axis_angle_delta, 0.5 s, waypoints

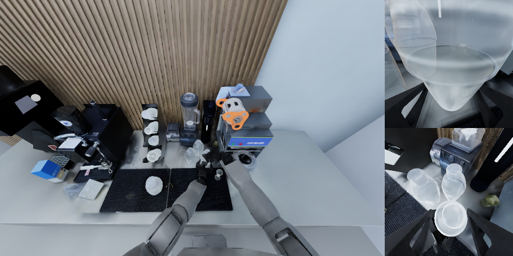R 632 -46 181, 61 50 -62, 63 -78 -1, 72. L 631 -46 37, 94 -27 -18, -28 -96 0, 89. Base. Camera 158 61 957, 69 0 -73, 0 -100 0

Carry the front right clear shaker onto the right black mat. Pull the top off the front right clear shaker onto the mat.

right position: 0.1 0.0 0.1; gripper: 6.8
left position: 0.0 -0.1 0.1; rotation: -0.61 -0.29 0.74 0.3; gripper: 8.3
base: 0.0 0.0 0.0
